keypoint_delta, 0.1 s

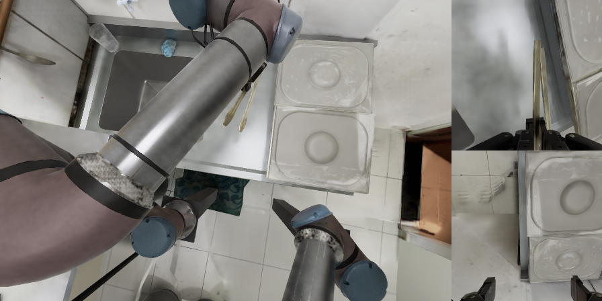R 430 334 76, 5 88 47, -99 -3 16, 88. L 18 543 266, 10 89 -45, 86 -31 -41, 9. Camera 752, -9 99 12, 100 9 0

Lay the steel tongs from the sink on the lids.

L591494486525494504538491489
